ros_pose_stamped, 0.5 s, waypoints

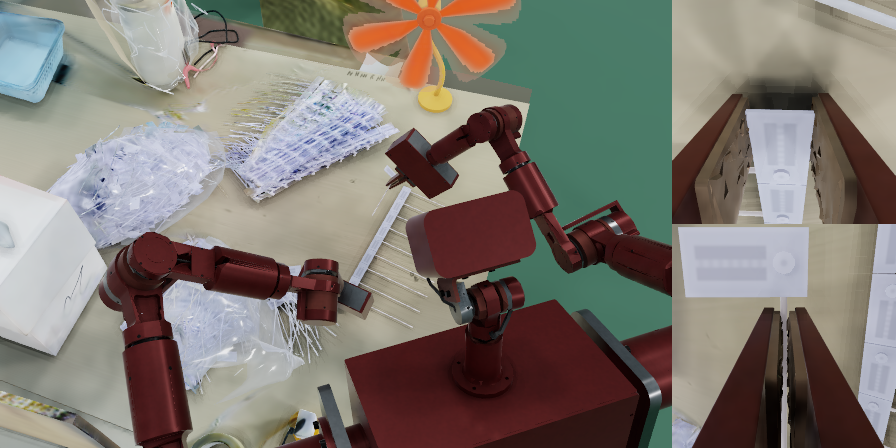R 611 -133 77, 32 44 -84, -65 -54 -53, 1. L 387 56 17, 20 -19 -96, 70 72 0, 19. Camera -138 226 1161, 52 -16 -84, -29 -96 0
right_pose: {position: {x: 0.6113, y: -0.1335, z: 0.0770}, orientation: {x: -0.876, y: 0.391, z: -0.060, w: 0.277}}
right_gripper: {position: 0.0010}
left_pose: {position: {x: 0.3872, y: 0.0556, z: 0.0167}, orientation: {x: 0.373, y: 0.917, z: -0.054, w: 0.128}}
left_gripper: {position: 0.0188}

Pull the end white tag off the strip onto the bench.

right_pose: {position: {x: 0.6011, y: -0.0965, z: 0.0740}, orientation: {x: -0.724, y: 0.607, z: 0.065, w: 0.321}}
right_gripper: {position: 0.0000}
left_gripper: {position: 0.0111}
